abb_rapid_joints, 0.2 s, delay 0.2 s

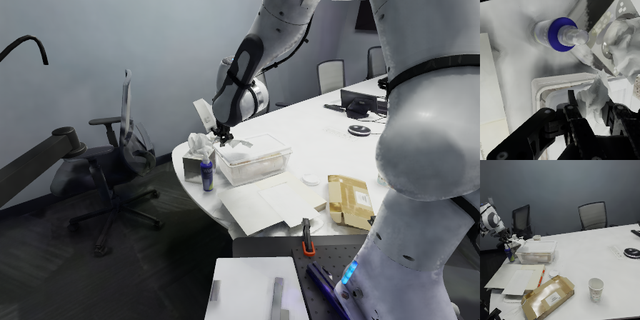R joints 26 34 0 -116 -18 172 109, 606 325 235, 34 15 -93, 86 35 37, 29. Camera -267 304 670, 86 -5 -51, -6 -100 0
MoveAbsJ [26.2,34.3,0.3,-116.1,-17.5,171.8,109.4], vmax, fine, tool0;
g_MoveTo 29.0;

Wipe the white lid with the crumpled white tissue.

MoveAbsJ [36.8,29.8,-7.1,-124.9,-19.4,175.6,117.4], vmax, fine, tool0;
g_MoveTo 0.0;
